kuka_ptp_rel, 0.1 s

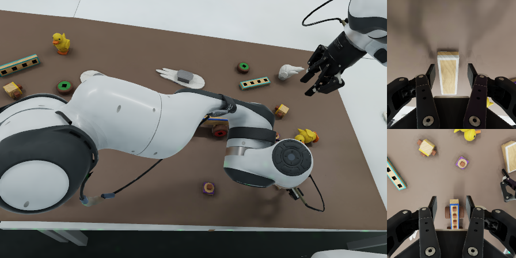R joints -6 -14 1 -124 12 109 81, 481 -403 231, -1 18 -98, -100 0 1, 47. L joints -47 55 -40 -78 58 144 140, 282 -387 25, 23 -43 -87, 89 45 1, 54. Camera 8 11 714, 52 -15 -84, -2 -99 16

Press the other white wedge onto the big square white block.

L: PTP_REL {A1 -0.02, A2 0.04, A3 -0.01, A4 0.07, A5 0.03, A6 -0.02, A7 0.00}
L: GRIP(53.4)
